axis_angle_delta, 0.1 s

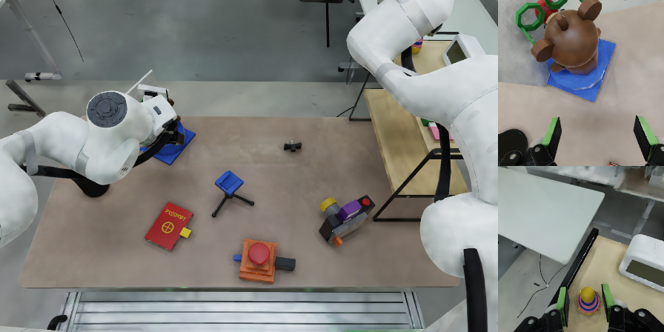R 712 -446 411, 38 -67 -64, -86 -51 1, 44. L 538 240 161, 47 -1 -88, -10 -99 -5, 86. Camera -2 3 879, 53 -2 -85, 0 -100 2

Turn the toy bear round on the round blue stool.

right position: -1.3 2.1 2.0; rotation: -0.18 0.58 -0.79 0.2; gripper: 4.4
left position: 2.3 0.2 2.3; rotation: -0.05 0.09 0.99 9.1
